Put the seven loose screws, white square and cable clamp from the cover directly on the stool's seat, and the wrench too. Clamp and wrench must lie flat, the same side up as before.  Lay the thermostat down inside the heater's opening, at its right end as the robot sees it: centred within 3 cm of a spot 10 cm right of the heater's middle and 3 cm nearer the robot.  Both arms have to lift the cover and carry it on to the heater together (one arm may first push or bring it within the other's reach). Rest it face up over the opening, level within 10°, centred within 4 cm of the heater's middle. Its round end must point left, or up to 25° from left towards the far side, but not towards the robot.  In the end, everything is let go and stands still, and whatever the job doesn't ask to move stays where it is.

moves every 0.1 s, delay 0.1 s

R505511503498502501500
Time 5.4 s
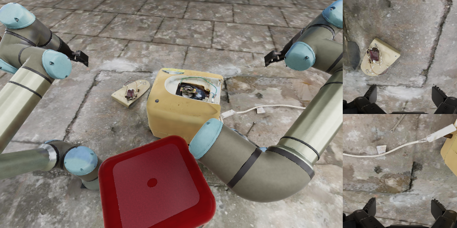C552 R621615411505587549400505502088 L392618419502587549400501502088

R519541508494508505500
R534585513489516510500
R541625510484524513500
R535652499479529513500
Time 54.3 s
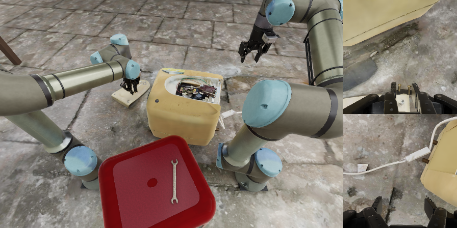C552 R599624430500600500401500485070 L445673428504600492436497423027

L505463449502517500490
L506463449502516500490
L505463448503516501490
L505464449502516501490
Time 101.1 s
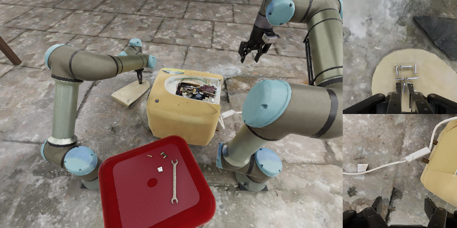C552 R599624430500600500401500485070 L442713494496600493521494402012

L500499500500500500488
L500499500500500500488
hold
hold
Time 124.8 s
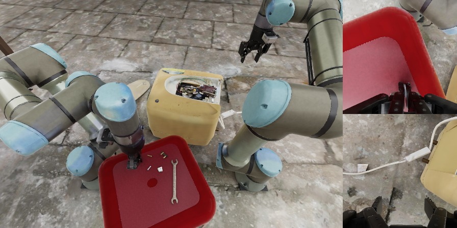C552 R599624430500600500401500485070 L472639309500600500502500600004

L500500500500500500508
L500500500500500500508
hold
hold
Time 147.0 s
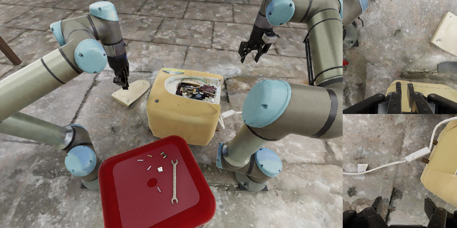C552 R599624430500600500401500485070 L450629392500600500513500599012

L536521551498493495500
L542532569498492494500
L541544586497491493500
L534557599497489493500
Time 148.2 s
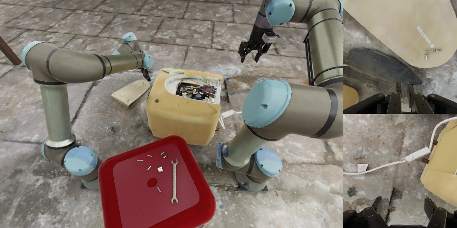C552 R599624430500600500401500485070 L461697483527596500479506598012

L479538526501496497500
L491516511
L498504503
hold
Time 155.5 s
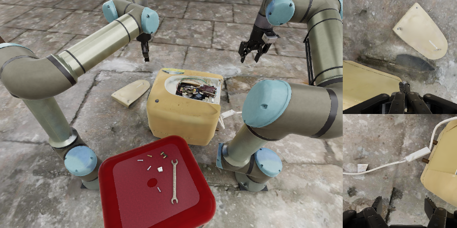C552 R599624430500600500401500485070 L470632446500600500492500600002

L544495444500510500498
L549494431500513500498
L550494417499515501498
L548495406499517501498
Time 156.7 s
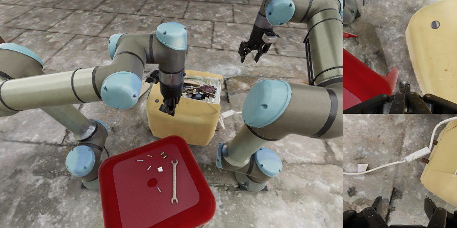C552 R599624430500600500401500485070 L501628347500600500554500584002

L468509417500521500498
L464511428500519500498
L462511438500518501498
L463511449500516501498
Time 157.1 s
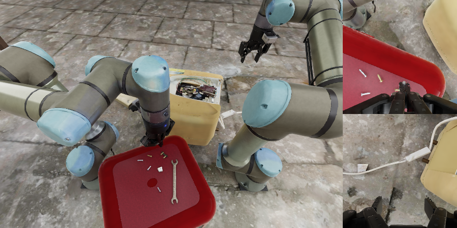C552 R599624430500600500401500485070 L489631318500600500574500568002

L465511458500515500498
L470511467500513500498
L475509475500510500498
L481507483500507500498
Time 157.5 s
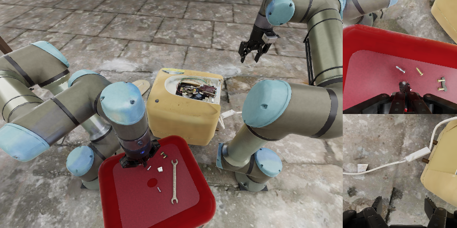C552 R599624430500600500401500485070 L477635303500600500585500553002

L488505491501504500498
L495503497
hold
hold
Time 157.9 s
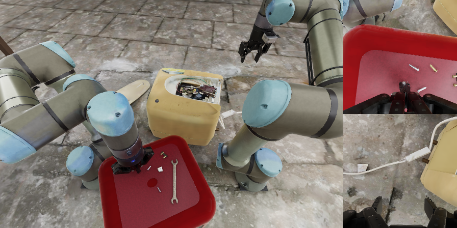C552 R599624430500600500401500485070 L473636299500600500587500549002

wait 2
L500503500
L500506500
L500508500
L500507500
L500505500
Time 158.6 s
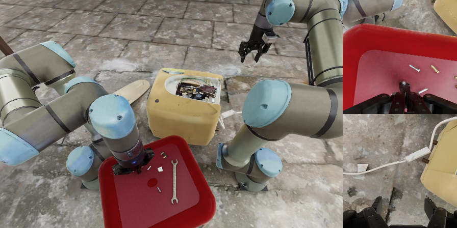C552 R599624430500600500401500485070 L473638299500600501587500549002

L500504500
L500502500
hold
L500500500499500500514
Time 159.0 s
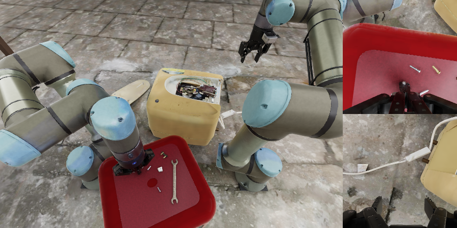C552 R599624430500600500401500485070 L473639299500600501587500549002

L500500500499500500510
L500500500500500500510
hold
hold
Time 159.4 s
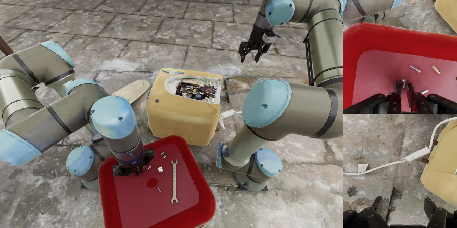C552 R599624430500600500401500485070 L473639300500600500587500549012

hold
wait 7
L500494500
L500488500
L500477500
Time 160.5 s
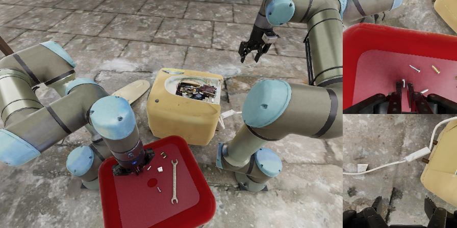C552 R599624430500600500401500485070 L473638299500600500587500549012

L500470500
L500478500
L499491500
hold
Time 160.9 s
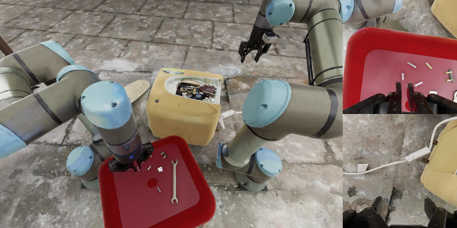C552 R599624430500600500401500485070 L473630299500600500587500549012

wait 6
L502500502500499500500
L506499506500495500500
L512498513500489500500
L518495520499483500500
L524494528499477500500
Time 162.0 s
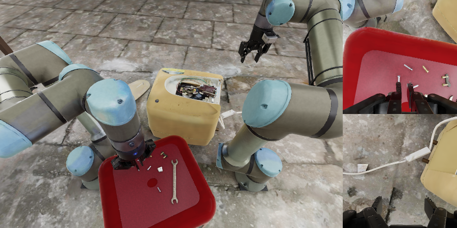C552 R599624430500600500401500485070 L475630302500600501583500556012

L528494536500472500500
L530494545500468500500
L530494555500464500500
L529494565500461500500
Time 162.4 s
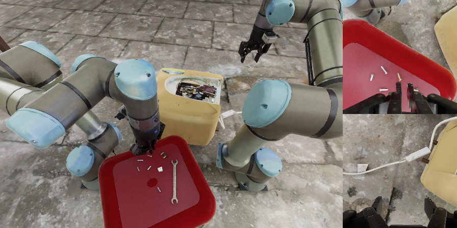C552 R599624430500600500401500485070 L485628316500600500558500581012

L527495573500459500500
L522496581500457499500
L516497589500456499500
L508498595500455500500
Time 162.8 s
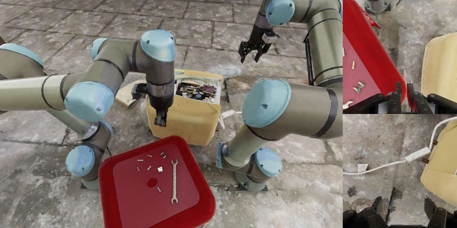C552 R599624430500600500401500485070 L494626343500600500509500600012

L499499599500455500500
L489500599500455500500
L480501598500457499500
L473502595500459500500
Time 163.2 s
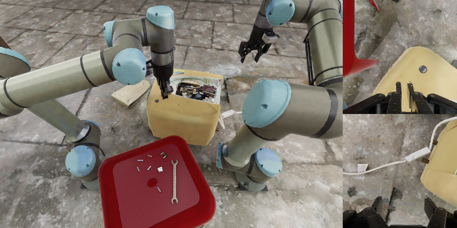C552 R599624430500600500401500485070 L493626379499600500454500589012

L466503589500462500500
L462503581500465500500
L460503572500469499500
L461503561500473499500
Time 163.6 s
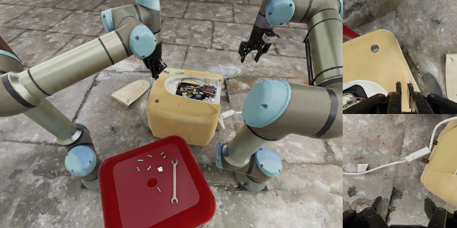C552 R599624430500600500401500485070 L481628410499600500419500558012

L466503548500478500500
L473502535500484500500
L484501522500490500500
L493500510500496500500
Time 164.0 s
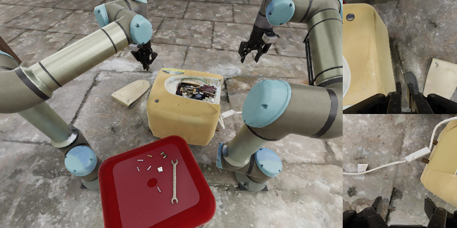C552 R599624430500600500401500485070 L469629427500600499406500535012

L499500503
hold
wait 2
L502504507500498500500
L504516523499494500500
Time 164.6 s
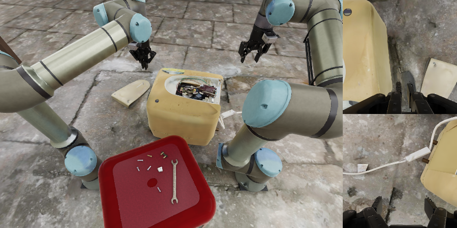C552 R599624430500600500401500485070 L468629428500600499406500533012

L506535547497489501500
L504556569496484501500
L498576586494480502500
L487594594494477502500
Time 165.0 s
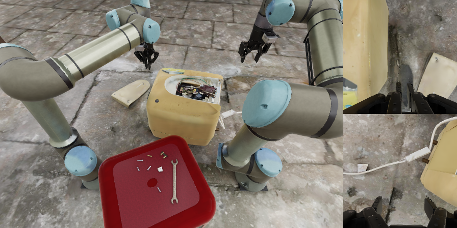C552 R599624430500600500401500485070 L470643446499600496402499519012

L475608596493476502500
L463616589493476502500
L455615578493477502500
L453605562494480501500
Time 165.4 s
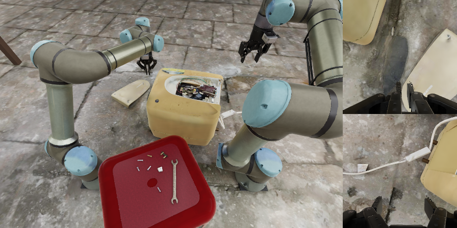C552 R599624430500600500401500485070 L460682480498599487401497489012

L459585544496484501500
L473555525497490500500
L488525511499495500500
L497506503
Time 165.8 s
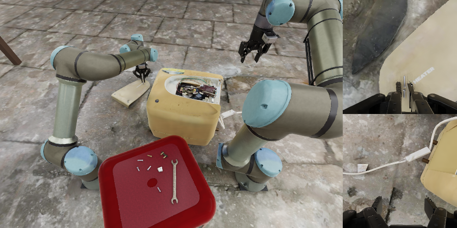C552 R599624430500600500401500485070 L447710494500598481404495472012

hold
hold
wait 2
L499500499500499501500
L499500498500498501500
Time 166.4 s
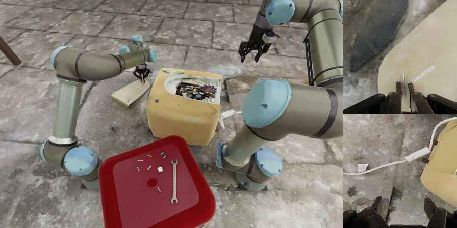C552 R599624430500600500401500485070 L447711495501598481404495471012

hold
L501500499
hold
L501501500
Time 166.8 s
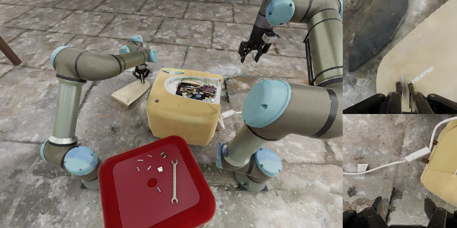C552 R599624430500600500401500485070 L447711494500598481405494469012

hold
L500502500
L500502500
L500503500
L500503500
L500504500
L500504499
L500504499
L500504499
L500503500
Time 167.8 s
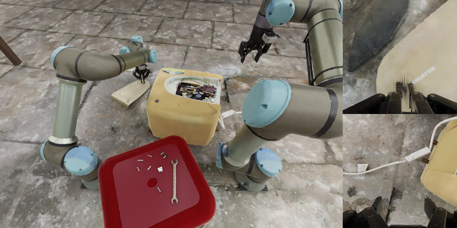C552 R599624430500600500401500485070 L447712494500598482405494469012

L500503500
L500504500
L500504500
L500503500
L500503500
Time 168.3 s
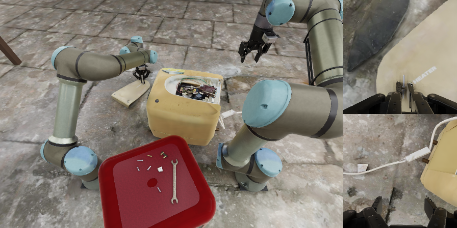C552 R599624430500600500401500485070 L447713495500598481405494469012

L500503499
L500503499
L500502499
L500500500
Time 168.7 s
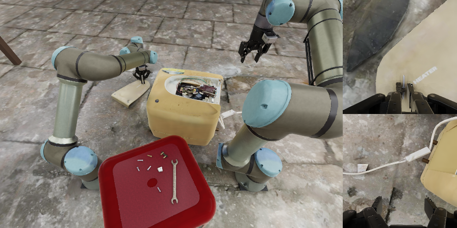C552 R599624430500600500401500485070 L447713494500598481405494469012

hold
L500499500
L500498500
hold
L500498500500500500488
L500498501500500500488
L500498501500500500488
L500498501500500500495
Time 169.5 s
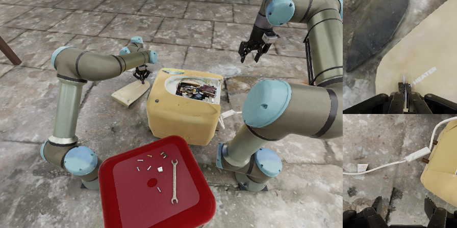C552 R599624430500600500401500485070 L447713494500598481405494469005

L500500500500500500495
L500500500500500500495
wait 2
L500488499
L501477498
L505457490502502500495
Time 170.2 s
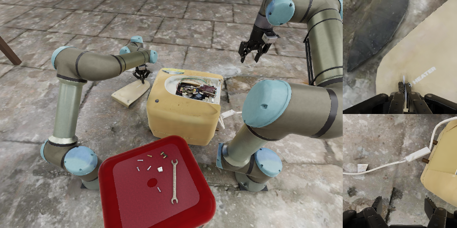C552 R599624430500600500401500485070 L447711494500598481405494469005

L509448482503504499495
L513442472504506499495
L514445468503506499495
L516446465504506500495
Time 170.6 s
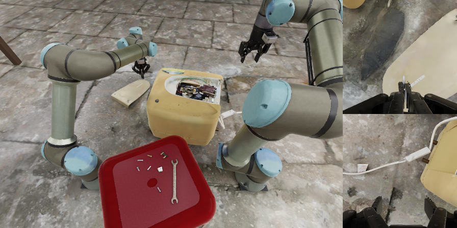C552 R599624430500600500401500485070 L450693487500599484404496474005

L516447466504506500495
L516447466504507500495
L515447466504507500495
L515446465504507500495
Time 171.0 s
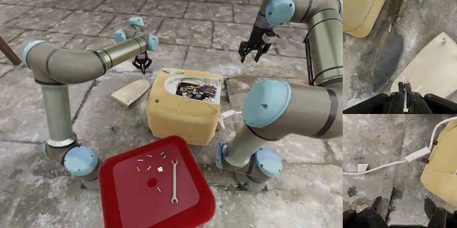C552 R599624430500600500401500485070 L456674475499599489402497482005

L515447465504506499495
L516447465504506499495
L516447465504507499495
L516446466504507500495
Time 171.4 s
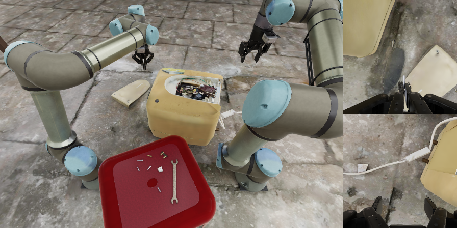C552 R599624430500600500401500485070 L461654463500600494401499490005

L515446466504507500495
L513454471504505500495
L511462476503504499495
L506479487
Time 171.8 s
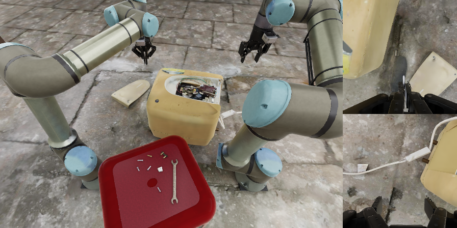C552 R599624430500600500401500485070 L466636451500600499400500498005

L503490495
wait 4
L503500497500501500495
L512500491500503500495
L525499480500507500495
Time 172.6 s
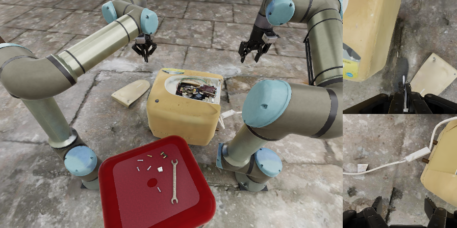C552 R599624430500600500401500485070 L468633448500600500400500499005

L537499468500511500495
L547499455500514500495
L555499444500517501495
L560499432500519500495
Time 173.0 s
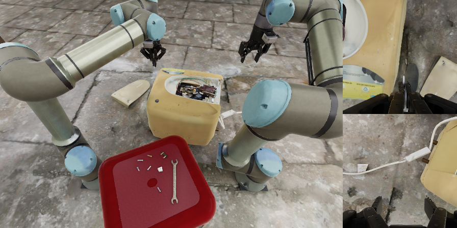C552 R599624430500600500401500485070 L482632436500600500401500513005

L562499421500522500495
L560499409500524500495
L557499400500526500495
L549500392500527500495
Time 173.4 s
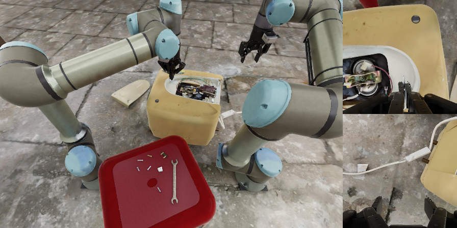C552 R599624430500600500401500485070 L504632406500600500409500540005

L540501386500528500495
L530501381500530500495
L519502379500530500495
L508503380500530500495
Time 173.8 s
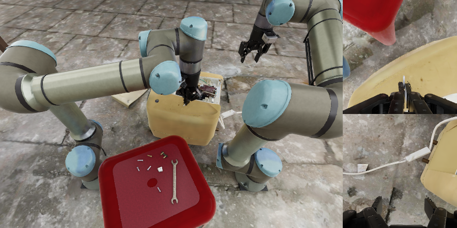C552 R599624430500600500401500485070 L518632365500600500429500570005

L498503383500529500495
L488504388500529500495
L479504395500528500495
L471505404500527500495
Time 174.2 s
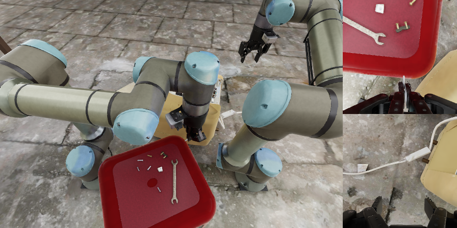C552 R599624430500600500401500485070 L517633322500600500459500591005

L466504414500526500495
L463505423500524500495
L463505434500522500495
L464505445500519500495
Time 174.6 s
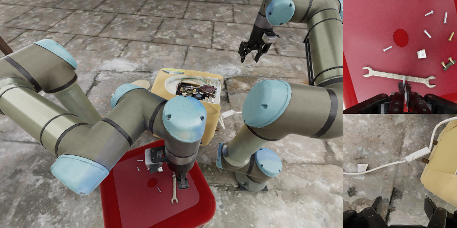C552 R599624430500600500401500485070 L505635291500600500490500600005

L468504455500516500495
L473503465500513500495
L479503476500509500495
L487502486500506500495
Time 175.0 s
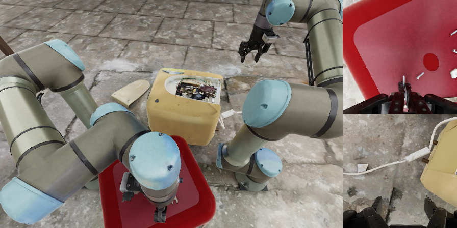C552 R599624430500600500401500485070 L494636275500600500510500600005

L494501494
hold
hold
hold
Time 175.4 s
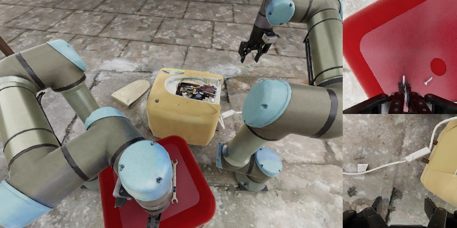C552 R599624430500600500401500485070 L491636273500600500514500599005

hold
L500503501
L500506501
L500507500
L500506500
L500505500
L500505500
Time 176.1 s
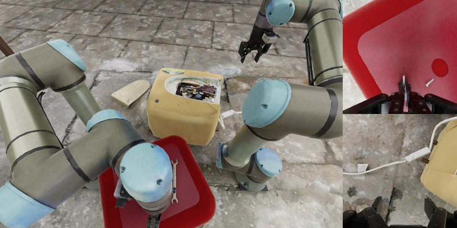C552 R599624430500600500401500485070 L491638273500600500514500599005

L500503500
hold
L500500500500500500514
L500500500500500500507
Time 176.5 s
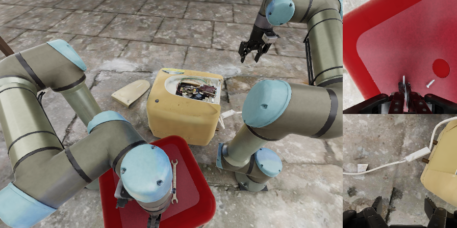C552 R599624430500600500401500485070 L491639273500600500514500599005

L500500500500500500507
hold
hold
hold
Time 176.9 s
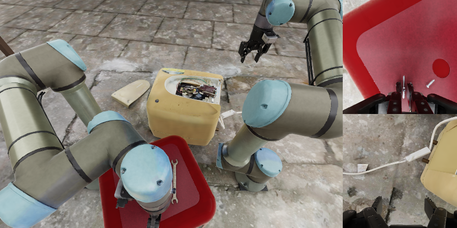C552 R599624430500600500401500485070 L491639273500600500514500599012

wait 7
L500494500
L500488500
L500475500500500500540
L501469500500500500540
L501477499500500500540
L501490500500500500540
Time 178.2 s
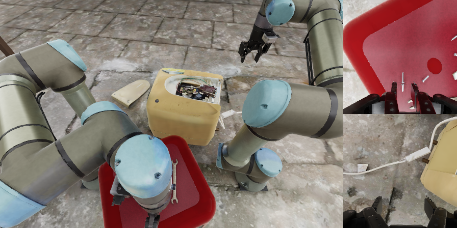C552 R599624430500600500401500485070 L491631273500600500514500599032

L500500500500500500540
L500500500500500500537
L500500500500500500524
L500500500500500500512
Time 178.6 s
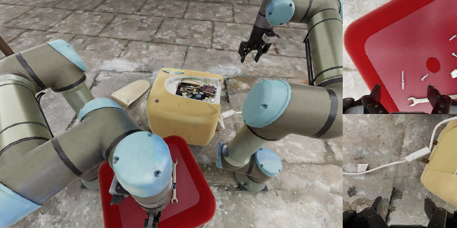C552 R599624430500600500401500485070 L491630273500600500514500599082

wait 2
L501500503500499500500
L505500513500497500500
L510499528500494500500
L514499545500491500500
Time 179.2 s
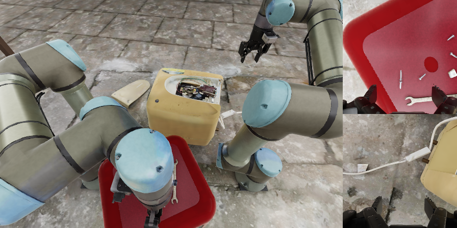C552 R599624430500600500401500485070 L492630276500600500512500599087

L515499559500488500500
L514499571500486500500
L510499581500484500500
L504499590500482500500
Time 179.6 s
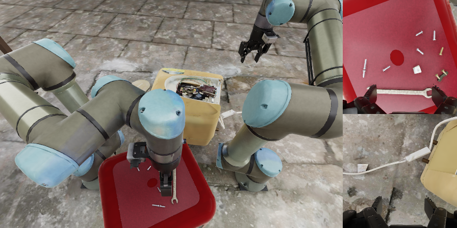C552 R599624430500600500401500485070 L498629297500600500496500600087

L496499596500480500500
L487499600500479500500
L477499600500479500500
L466499597500479500500
